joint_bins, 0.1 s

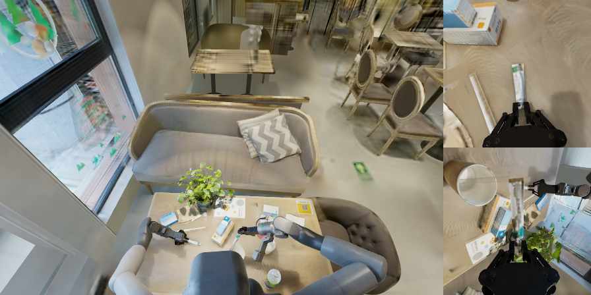R joints 102 71 -120 -122 -26 -23 22, 353 -103 268, 23 64 -73, 3 75 66, 12. L joints -40 40 62 -48 -8 -37 -66, 410 216 18, -8 -69 -72, -92 33 -21, 11. Camera -54 9 1356, 69 -2 -73, -4 -100 0

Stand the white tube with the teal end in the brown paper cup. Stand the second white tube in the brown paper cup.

128 126 129 127 94 117 108 17 128 128 128 128 128 128 128 11
